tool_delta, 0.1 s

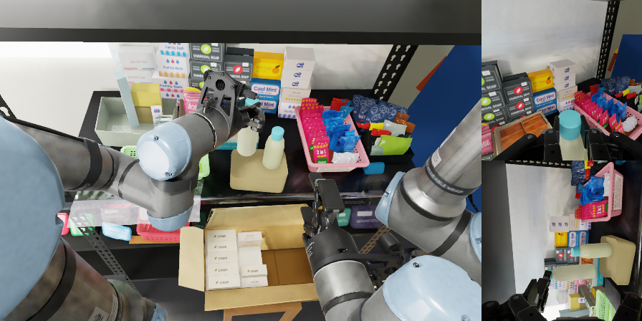R 156 476 314, -8 20 98, 1 98 -20, 87. L 48 460 530, 47 37 80, 86 0 -50, 29. Camera 725, 4 78 62, 100 -6 0

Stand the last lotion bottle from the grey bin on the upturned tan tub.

R500500500500500500501 L499502499499500500471
